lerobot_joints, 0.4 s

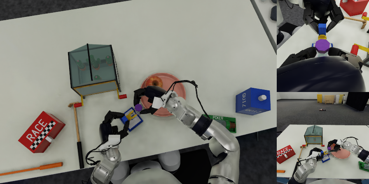R joints -41 -42 59 10 26 18 8, 324 -21 89, -39 75 -53, 89 47 0, 24, tips -19 68 130, -20 98 124, -47 35 52. L joints 2 18 -30 -36 -24 61 47, 291 39 87, 46 -84 -31, 88 48 1, 19, tips 20 72 130, 16 93 128, 49 36 55. Camera 181 6 755, 30 -5 -95, -18 -98 0
{"right_j1.pos": -41.3, "right_j2.pos": -41.5, "right_j3.pos": 58.7, "right_j4.pos": 9.6, "right_j5.pos": 26.5, "right_j6.pos": 18.1, "right_j7.pos": 8.1, "right_grip.pos": 25, "right_thumb_x.pos": -19.3, "right_thumb_y.pos": 68.3, "right_thumb_z.pos": 129.9, "right_index_x.pos": -19.6, "right_index_y.pos": 98.5, "right_index_z.pos": 123.9, "right_middle_x.pos": -47.4, "right_middle_y.pos": 34.8, "right_middle_z.pos": 52.2, "left_j1.pos": 1.5, "left_j2.pos": 17.7, "left_j3.pos": -29.7, "left_j4.pos": -36.4, "left_j5.pos": -24.5, "left_j6.pos": 61.4, "left_j7.pos": 47.3, "left_grip.pos": 19, "left_thumb_x.pos": 20.0, "left_thumb_y.pos": 72.2, "left_thumb_z.pos": 130.1, "left_index_x.pos": 16.0, "left_index_y.pos": 93.3, "left_index_z.pos": 128.4, "left_middle_x.pos": 49.1, "left_middle_y.pos": 36.2, "left_middle_z.pos": 55.4}

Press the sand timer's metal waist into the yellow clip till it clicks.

{"right_j1.pos": -41.0, "right_j2.pos": -40.6, "right_j3.pos": 59.0, "right_j4.pos": 5.9, "right_j5.pos": 26.4, "right_j6.pos": 21.5, "right_j7.pos": 5.7, "right_grip.pos": 0, "right_thumb_x.pos": -19.3, "right_thumb_y.pos": 68.4, "right_thumb_z.pos": 129.8, "right_index_x.pos": -19.6, "right_index_y.pos": 98.5, "right_index_z.pos": 123.9, "right_middle_x.pos": -47.4, "right_middle_y.pos": 34.8, "right_middle_z.pos": 52.2, "left_j1.pos": 1.5, "left_j2.pos": 17.7, "left_j3.pos": -29.7, "left_j4.pos": -36.4, "left_j5.pos": -24.5, "left_j6.pos": 61.4, "left_j7.pos": 47.3, "left_grip.pos": 0, "left_thumb_x.pos": 20.0, "left_thumb_y.pos": 72.4, "left_thumb_z.pos": 130.0, "left_index_x.pos": 16.0, "left_index_y.pos": 93.3, "left_index_z.pos": 128.4, "left_middle_x.pos": 49.1, "left_middle_y.pos": 36.2, "left_middle_z.pos": 55.2}
